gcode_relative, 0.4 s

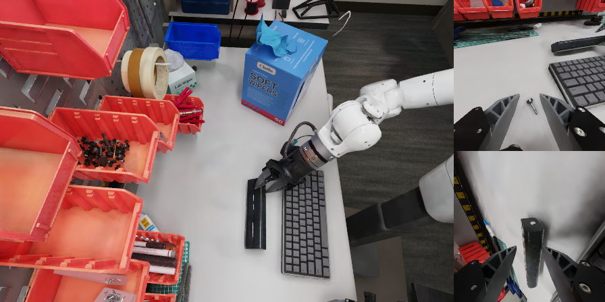R 542 55 52, 62 34 -71, -75 -2 -66, 43. L 383 343 38, 75 -16 -64, -22 -98 0, 34. Camera 623 288 731, 5 -45 -89, -99 -11 0

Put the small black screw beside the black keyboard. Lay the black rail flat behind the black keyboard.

T1 G91 G1 X-23.5 Y-12.8 Z48.5 A6.8 B-4.7 C2.4 S43.4
T2 G91 G1 X-9.0 Y1.0 Z48.6 A-0.2 B-0.1 C0.0 S34.8
